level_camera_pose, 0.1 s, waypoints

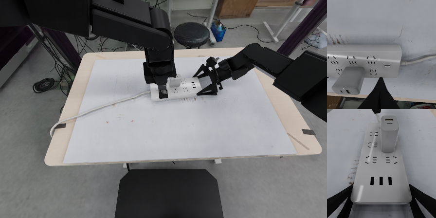R 142 448 373, -84 54 -12, -14 0 99, 84. L -15 392 339, -1 98 19, -99 1 -13, 0. Base. Camera 469, 0 87 50, 100 0 0
R536612343416554488486500599084 L496598335499598519401501487000 B500500500

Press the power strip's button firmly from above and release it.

R536612343417554488485499599065 L495600335499599514401501487000 B499500500
